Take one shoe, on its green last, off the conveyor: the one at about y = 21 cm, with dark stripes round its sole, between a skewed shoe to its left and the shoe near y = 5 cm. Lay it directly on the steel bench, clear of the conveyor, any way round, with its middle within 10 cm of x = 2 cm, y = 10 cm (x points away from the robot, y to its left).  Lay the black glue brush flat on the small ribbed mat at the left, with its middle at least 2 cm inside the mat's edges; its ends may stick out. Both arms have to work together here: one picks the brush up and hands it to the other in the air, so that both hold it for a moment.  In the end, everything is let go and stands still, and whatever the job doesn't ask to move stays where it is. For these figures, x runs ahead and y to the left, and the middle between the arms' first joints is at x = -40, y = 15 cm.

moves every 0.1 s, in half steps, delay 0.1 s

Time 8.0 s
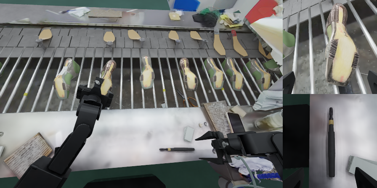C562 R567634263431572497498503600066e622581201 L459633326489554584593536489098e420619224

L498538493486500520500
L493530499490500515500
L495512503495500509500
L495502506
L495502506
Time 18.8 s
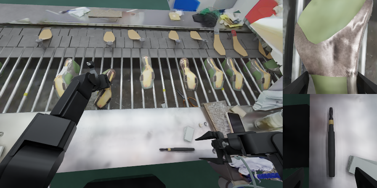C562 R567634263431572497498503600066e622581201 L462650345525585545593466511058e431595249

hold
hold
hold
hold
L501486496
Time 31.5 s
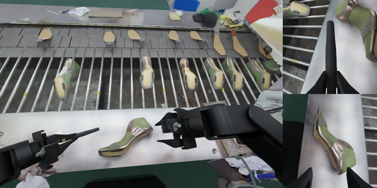C562 R520600271433574499488491599044e615563230 L452613269562561550535535413013e359570204

R511492517502506501500 L353524494477460493490
R511494515 L348532494474460494490
R513496516 L351530497475460492490
R511496512 L357546489477464496490
R505494510 L365558483481468497490
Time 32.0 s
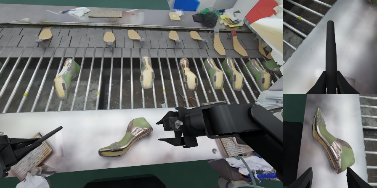C562 R521600272432574500490491599044e615563230 L421619266554565553564510423013e351557186

R502496504 L387576470483474499490
L400590463485480503490
L430576465487488502490
L445554475492492504490
L463524487496496505490
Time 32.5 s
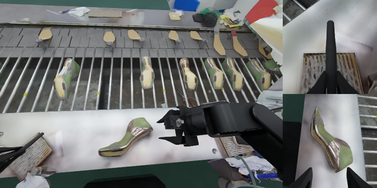C562 R521599273432574501491491599044e615563230 L402634261549568555575499434013e350553180

L474514491496496505490
L482508493
L484508491
L484508491
L484508491
L487506494
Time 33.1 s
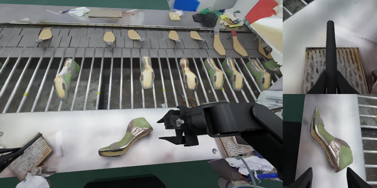C562 R521599273432574501491490599044e615563230 L400635260548569555576499435013e350553180

L493504496
L497502497
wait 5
L500520500
L500542500
L503550500
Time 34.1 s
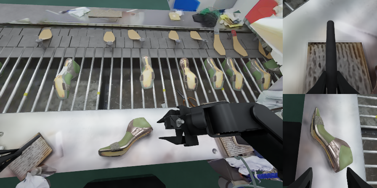C562 R521599273432574501491490599044e615563230 L397637259546570555576501435013e350553180

L513544503
L512526505
L507516504
L509510502
L512506505
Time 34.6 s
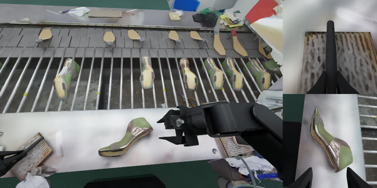C562 R521599273432574501491490599044e615563230 L397645259545571554577500436013e350557182

L515504504501502498525
L515502504501502498525
L515502504500502497521
L516502503500502497505
L512500505
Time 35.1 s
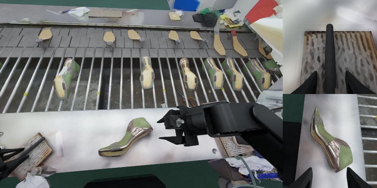C562 R521599273432574501491490599044e615563230 L398645259546570554576500435036e351558182

L506498502
hold
L500486497
L497472495
L489442485
L480414478
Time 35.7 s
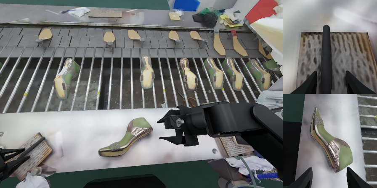C562 R521599273432574501491490599044e615563230 L398643257547571553576498435037e350555181

L477406483
L484408494507500501500
L494432498506502500500
L497450497
L499468504
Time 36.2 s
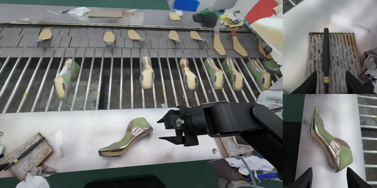C562 R521599273432574501491490599044e615563230 L393630252546572552576498435037e349544174

L502476507
L502480507
L502480507
L502480507
L501480508
L499486507
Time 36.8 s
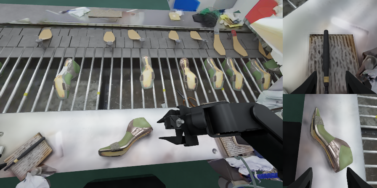C562 R521599273432574501491490599044e615563230 L393627253546571553576499435037e349542173

L500492503
hold
hold
hold
hold
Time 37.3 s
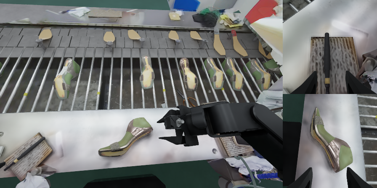C562 R521599273432574501491490599044e615563230 L394626253546571553576499435037e349542173

hold
hold
hold
hold
hold
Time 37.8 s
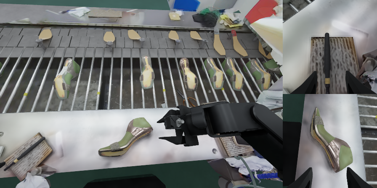C562 R521599273432574501491490599044e615563230 L394626253546571554576499435037e349542173

hold
hold
hold
hold
hold
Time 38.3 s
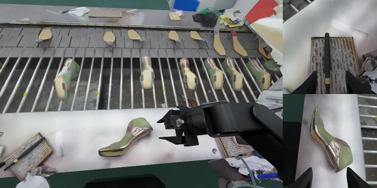C562 R521599273432574501491490599044e615563230 L394626253546571554576499435037e349542173

done
